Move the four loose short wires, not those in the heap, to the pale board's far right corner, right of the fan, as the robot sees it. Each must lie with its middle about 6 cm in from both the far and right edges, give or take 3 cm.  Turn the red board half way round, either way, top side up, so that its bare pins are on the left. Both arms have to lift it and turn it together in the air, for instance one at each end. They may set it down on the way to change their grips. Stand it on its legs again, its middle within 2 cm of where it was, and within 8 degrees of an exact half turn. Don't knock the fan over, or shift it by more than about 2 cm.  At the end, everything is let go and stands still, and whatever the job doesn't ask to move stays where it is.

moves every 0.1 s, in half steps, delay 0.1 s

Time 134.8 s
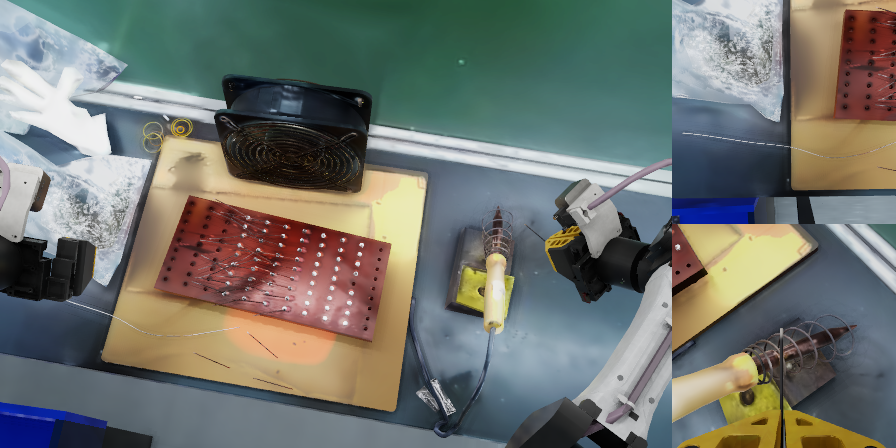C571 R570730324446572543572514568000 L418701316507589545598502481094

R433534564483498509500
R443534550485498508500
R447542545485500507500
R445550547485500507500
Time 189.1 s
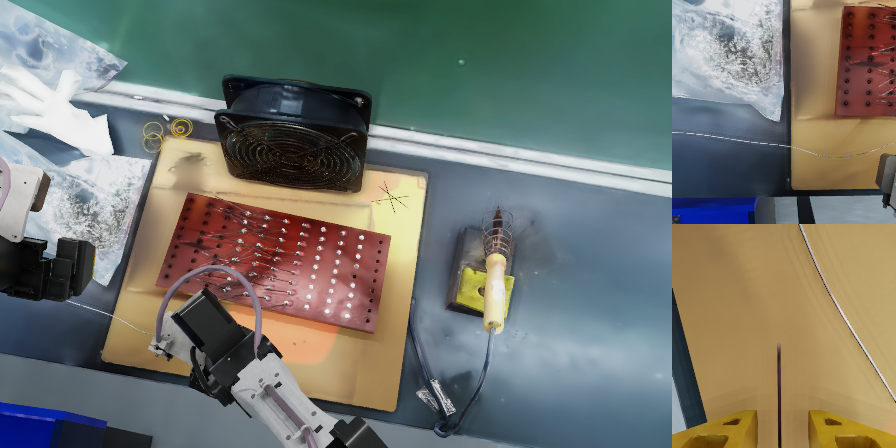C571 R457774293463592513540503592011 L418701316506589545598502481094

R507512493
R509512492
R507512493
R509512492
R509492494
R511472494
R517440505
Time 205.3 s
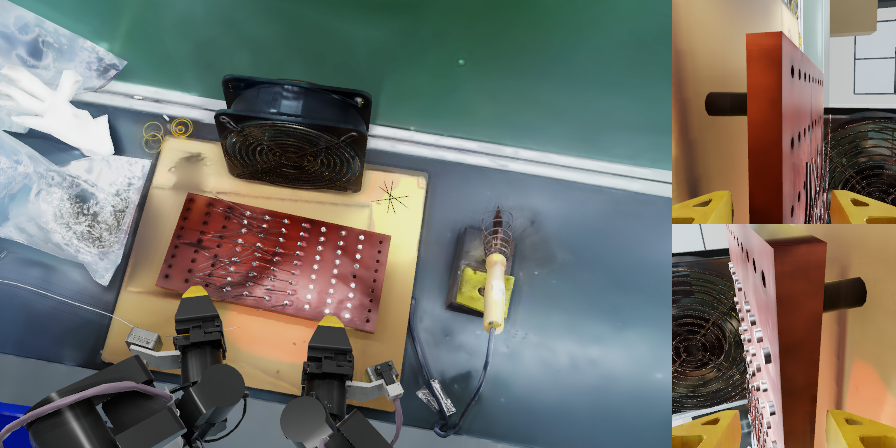C571 R498763307506527596489596474032 L451762318484523596506403524037

R492504526500488498500 L506506521498508502500
R492500528500488500500 L504506522497506505500
R494500525500490500500 L505506519497506505500
R493498519500492500500 L506506513497506505500
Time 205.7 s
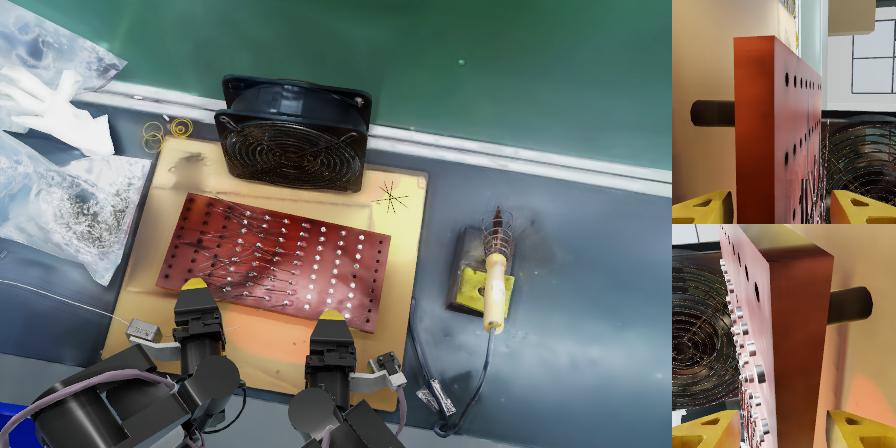C571 R498764310502528596491596473032 L451762321484522596505403523036

R492498513502492500500 L506508509496506503500
R494498511502494500500 L505506505496506503500
R498500511 L505506505496506503500
R498500511 L505506505496506503500
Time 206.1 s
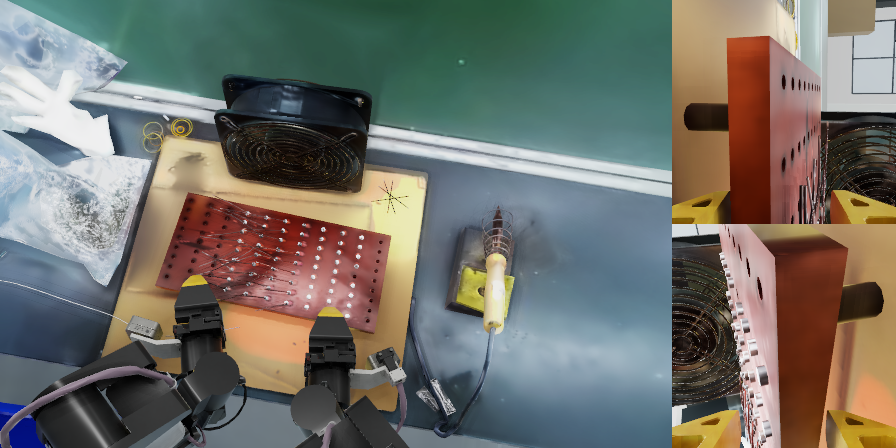C571 R497764310500528596491596473032 L451762322484522596506403523036

R497498509 L505506505496506503500
R497498505 L505506503496506503500
L502506502496504503500
L502506500
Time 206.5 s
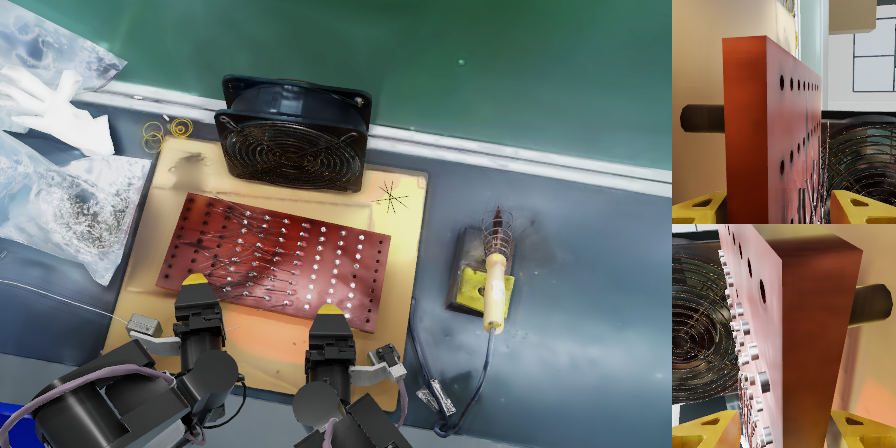C571 R497764311499528596492596472032 L451762322485522596506403523036

L502506500
L502504500
L502504498
L502504498
L502504498
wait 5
R502500502500500500481 L502502498498502500476
R502500502500500500481 L502502498498502500476
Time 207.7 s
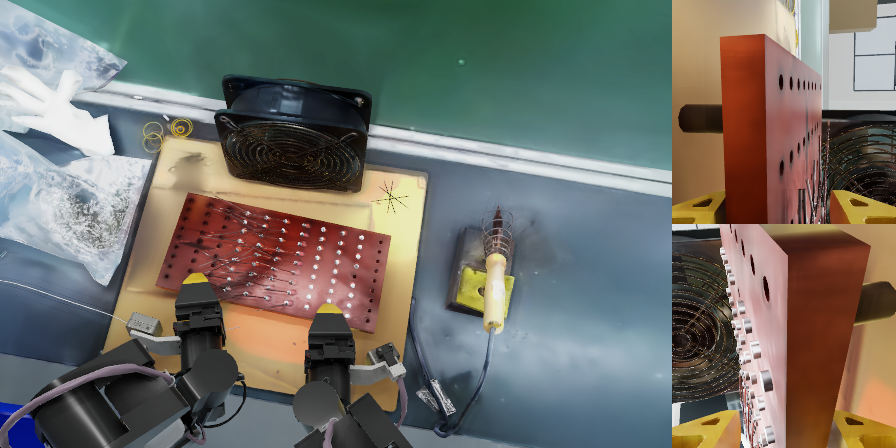C571 R497764311499528596492596472027 L452763322486524596507403525030

R500498500500500500491 L502496500502500498489
R500494500502500500495 L496496499502498500494
R500494500502500500495 L496496499502498500494
R500496500502500500495 L496496499502498500494
R500486502502500500490 L496486499502498500481
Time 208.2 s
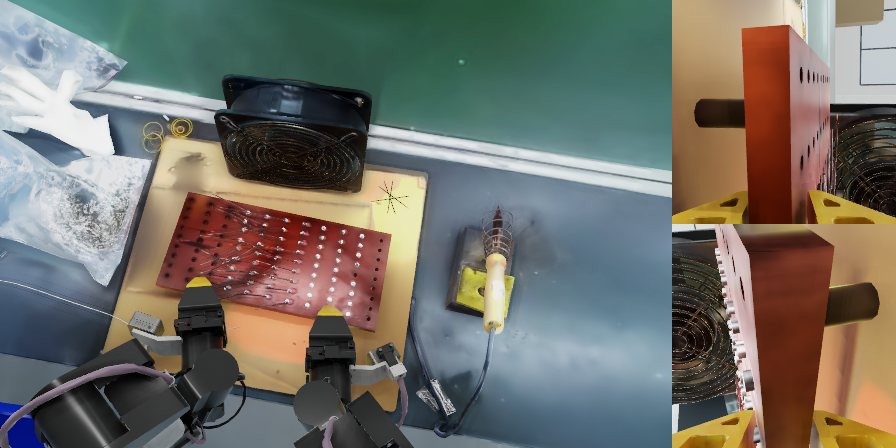C571 R497764312499528596492596472019 L452763322487524596508404525018

R498476502 L498476500
R490438512510496496490 L487440506510496498490
R479410522517490495490 L478410514518494497483
R459390519524480496495 L460392519520500499485
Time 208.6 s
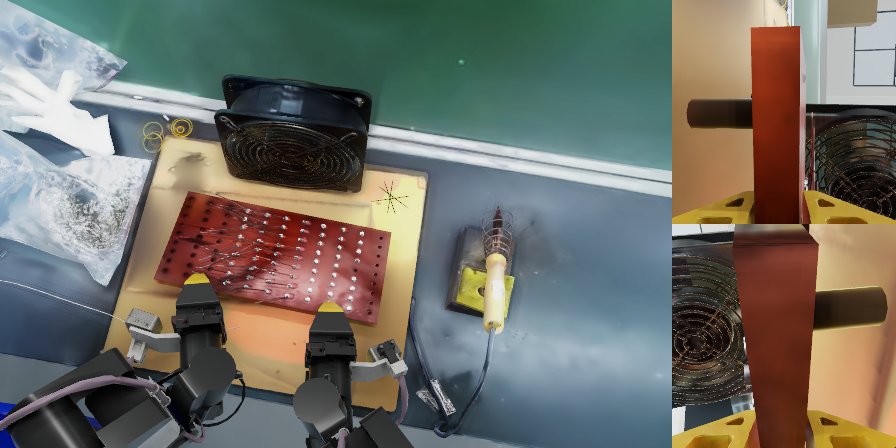C571 R497759313499526597491596475015 L452758323487522597506403523014

R441380512528472497500 L447378523522504498487
R433368499532480497500 L446366529526514498487
R434368491532490495500 L453364532528522495487
R442376489527504494507 L461372535528528495490
